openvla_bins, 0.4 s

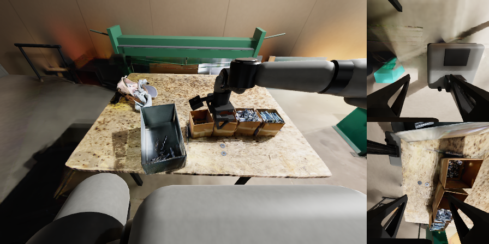R 130 -13 520, 0 70 72, -16 -71 69, 89. L -178 559 718, 0 59 81, 100 0 1, 89. Base. Camera 564, 0 -70 -71

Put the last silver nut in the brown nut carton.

done
